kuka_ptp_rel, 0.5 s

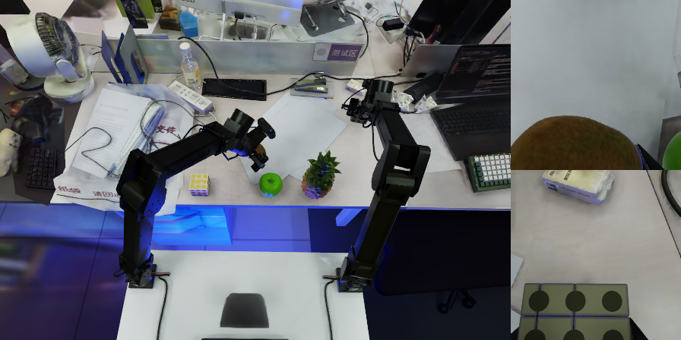R joints -11 122 98 -22 1 2, 569 -403 85, 64 -14 -75, -21 -98 0, 57. L joints -36 116 89 -30 10 16, 388 -25 69, 28 -45 -84, -83 -56 2, 66. Camera -111 -12 911, 46 -1 -89, 1 -100 2

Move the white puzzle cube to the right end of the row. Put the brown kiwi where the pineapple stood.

R: PTP_REL {A1 -3.57, A2 -29.23, A3 -39.10, A4 9.96, A5 -6.63, A6 -7.40}
R: GRIP(15.3)
L: PTP_REL {A1 6.69, A2 -14.63, A3 -23.83, A4 7.45, A5 4.93, A6 7.91}
L: GRIP(25.5)
